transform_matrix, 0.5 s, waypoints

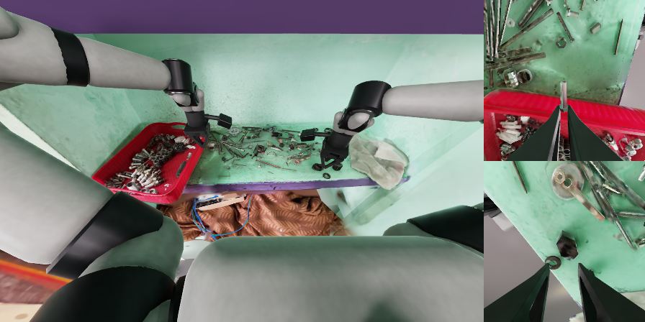R 432 -237 47, 0 -2 -100, 89 -45 1, 34. L 485 198 83, -1 -2 -100, -100 -4 1, 8. Base. Camera 66 64 434, 69 -1 -72, 0 -100 1
right matrix: 0.450 0.893 0.005 0.432 0.893 -0.450 -0.016 -0.237 -0.013 0.012 -1.000 0.047; gripper: 0.034
left matrix: 0.041 -0.999 -0.012 0.485 -0.999 -0.040 -0.024 0.198 0.023 0.013 -1.000 0.083; gripper: 0.008
base: 0.000 0.000 0.000

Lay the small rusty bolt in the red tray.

right matrix: 0.682 0.730 0.044 0.417 0.729 -0.684 0.027 -0.242 0.050 0.014 -0.999 0.045; gripper: 0.035
left matrix: -0.121 -0.993 0.002 0.527 -0.991 0.121 -0.055 0.265 0.055 -0.009 -0.998 0.086; gripper: 0.003
